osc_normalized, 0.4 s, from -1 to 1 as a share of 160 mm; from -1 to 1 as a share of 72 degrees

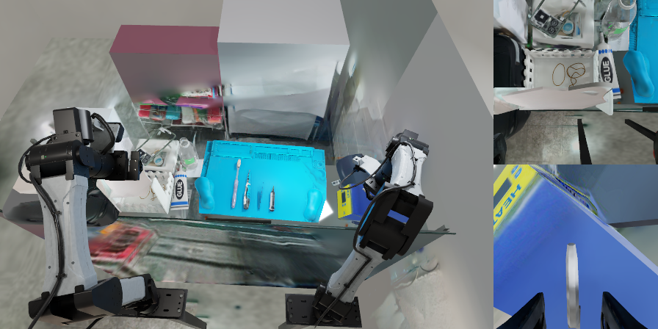R 336 -425 88, 0 0 -100, 65 -76 0, 39. L 272 295 309, 48 1 -88, 2 -100 1, 97. Camera -99 -42 938, 53 3 -85, 4 -100 -1

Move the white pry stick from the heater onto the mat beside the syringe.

[-0.001, -0.002, -0.064, 0.000, 0.000, 0.000, 0.18, 0.000, 0.000, 0.000, 0.000, 0.000, 0.000, -1.00]
